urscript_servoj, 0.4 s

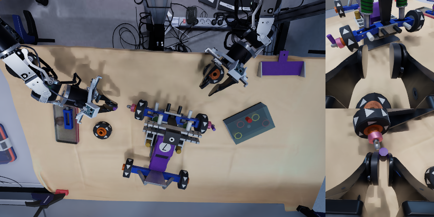R joints 19 57 -45 90 36 32 -3, 320 -163 116, 44 73 -52, 88 -47 10, 10. L joints 28 -23 -9 105 -12 -38 -12, 250 140 132, 79 -61 -4, -61 -79 -1, 29. Camera 120 12 679, 34 -2 -94, -2 100 -2
servoj([0.3332, 0.9865, -0.7872, 1.5730, 0.6348, 0.5630, -0.0501]) # right
rq_move(227) # right
servoj([0.4813, -0.4066, -0.1501, 1.8290, -0.2095, -0.6646, -0.2140]) # left
rq_move(172) # left

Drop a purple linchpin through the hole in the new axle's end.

servoj([0.3707, 0.8901, -0.8459, 1.5083, 0.7379, 0.5681, -0.0201]) # right
rq_move(255) # right
rq_move(171) # left
